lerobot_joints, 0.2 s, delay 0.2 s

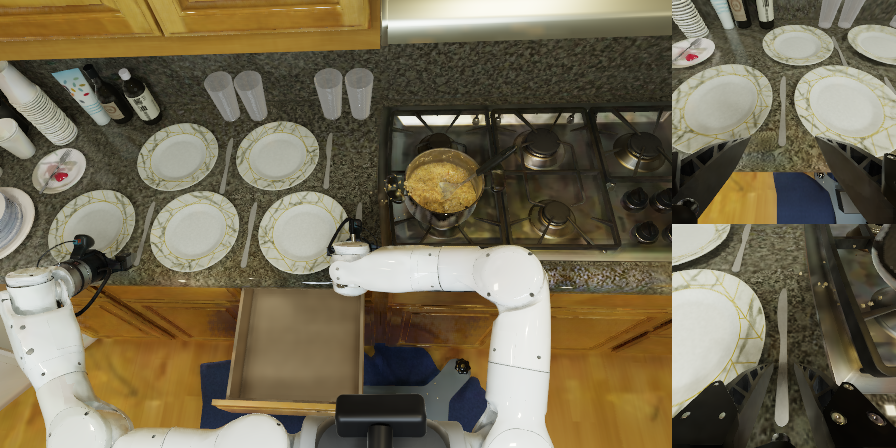R joints 14 -80 -25 -94 159 -5 -67, 513 37 30, 55 -3 -83, -5 -100 1, 24. L joints 24 -3 -29 -56 -49 42 -50, 480 655 97, 64 -3 -77, -4 -100 0, 83. Camera 0 6 1144, 46 7 -88, 0 -100 -8
{"right_j1.pos": 14.4, "right_j2.pos": -79.8, "right_j3.pos": -24.5, "right_j4.pos": -94.5, "right_j5.pos": 159.1, "right_j6.pos": -4.6, "right_j7.pos": -67.3, "right_grip.pos": 29, "left_j1.pos": 24.3, "left_j2.pos": -3.0, "left_j3.pos": -29.5, "left_j4.pos": -55.6, "left_j5.pos": -49.5, "left_j6.pos": 42.4, "left_j7.pos": -50.0, "left_grip.pos": 99}

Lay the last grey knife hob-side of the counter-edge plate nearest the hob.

{"right_j1.pos": 22.3, "right_j2.pos": -76.3, "right_j3.pos": -18.2, "right_j4.pos": -107.0, "right_j5.pos": 165.0, "right_j6.pos": -9.1, "right_j7.pos": -75.2, "right_grip.pos": 100, "left_j1.pos": 24.3, "left_j2.pos": -3.0, "left_j3.pos": -29.5, "left_j4.pos": -55.6, "left_j5.pos": -49.5, "left_j6.pos": 42.4, "left_j7.pos": -50.0, "left_grip.pos": 100}
